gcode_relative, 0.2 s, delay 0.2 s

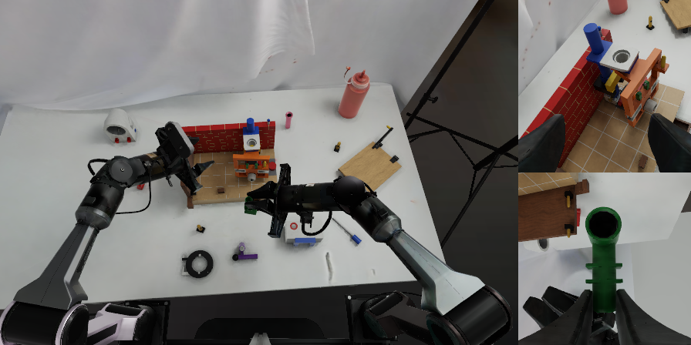R 238 3 270, 16 86 -49, -98 21 3, 17. L 362 124 274, 54 -59 -60, -82 -53 -22, 61. Camera -7 -10 940, 42 0 -91, -3 -100 -1

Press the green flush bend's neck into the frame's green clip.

T1 G91 G1 X-3.7 Y1.7 Z-10.1 A-3.3 B-2.1 C3.4 S0.0
T2 G91 G1 X-8.9 Y18.0 Z-9.5 A1.3 B4.0 C-0.5 S61.6
